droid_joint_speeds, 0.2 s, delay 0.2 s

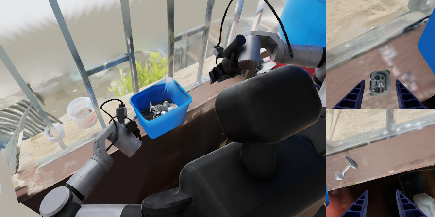R joints -87 -84 67 -110 -82 69 -30, 469 -268 160, 49 2 -87, -11 -99 -8, 40. L joints -47 62 -47 -114 40 62 44, 484 173 22, 61 -18 -77, -32 -95 -3, 45. Camera -90 274 884, 56 -28 -78, -45 -89 0

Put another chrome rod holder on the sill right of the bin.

[-0.37, 0.69, -0.11, 0.78, -0.64, 0.53, -1.12, 0.80, -0.08, 0.30, 0.18, -0.40, 0.29, 0.25, -0.09, 0.53]
